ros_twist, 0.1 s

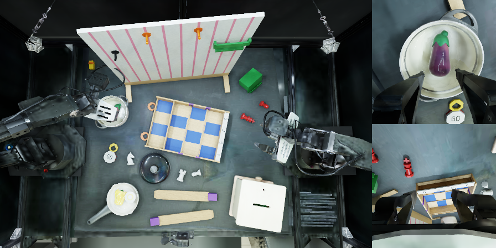R 55 -265 132, 15 54 -83, -92 37 8, 59. L 139 272 71, 10 -11 -99, -28 -96 8, 41. Camera 15 -2 855, 11 -1 -99, 0 -100 1

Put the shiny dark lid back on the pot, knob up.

right_twist: {linear: {x: 0.000, y: 0.000, z: 0.000}, angular: {x: 0.00, y: 0.00, z: 0.00}}
right_gripper: {position: 0.059}
left_twist: {linear: {x: -0.070, y: -0.055, z: 0.078}, angular: {x: 0.04, y: 0.04, z: -0.01}}
left_gripper: {position: 0.041}
